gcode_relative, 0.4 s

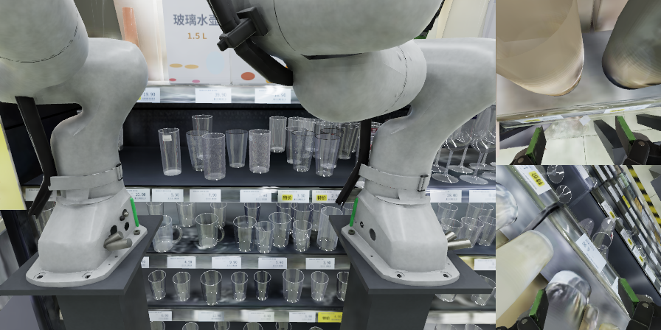R 189 -407 412, 46 -7 -88, -74 51 -43, 88. L 245 516 392, 49 -1 -87, 0 -100 1, 88. Camera -521 0 357, 94 -1 -35, -1 -100 1

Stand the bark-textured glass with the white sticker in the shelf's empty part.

T1 G91 G1 X-18.8 Y9.7 Z0.8 A-4.9 B5.4 C3.6 S87.6
